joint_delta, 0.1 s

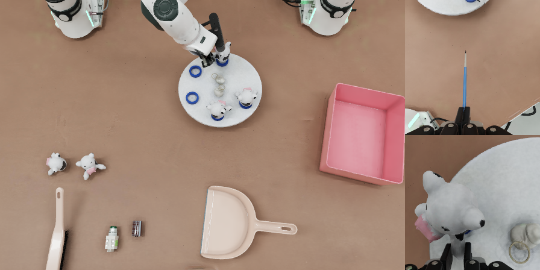R joints 40 21 23 -125 26 154 -61, 238 38 117, -18 35 -92, 97 20 -12, 18. L joints -51 -64 -32 -153 -24 97 -29, 0 237 350, 11 -7 -99, -58 -81 -1, 3. Camera 871 32 1047, -34 -2 -94, 0 100 -2

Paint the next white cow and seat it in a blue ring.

R493502511492515515479482 L494482507494499487495497
